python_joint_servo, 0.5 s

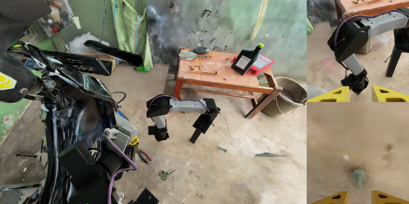R joints 41 174 66 19 0 76, 198 -132 44, 1 1 -100, -56 -83 -1, 18. L joints -10 48 60 -62 60 45, 143 138 691, 16 -91 -38, -98 -18 1, 18. Camera -28 231 1151, 38 -45 -81, -76 -64 0
right.servo_j([0.724, 3.033, 1.146, 0.323, -0.005, 1.327])
right.gripper.move(0.018)
left.servo_j([-0.181, 0.835, 1.045, -1.077, 1.047, 0.789])
left.gripper.move(0.018)

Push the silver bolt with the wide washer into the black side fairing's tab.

right.servo_j([0.728, 3.064, 1.178, 0.317, -0.006, 1.341])
right.gripper.move(0.017)
left.servo_j([-0.180, 0.841, 1.042, -1.072, 1.046, 0.793])
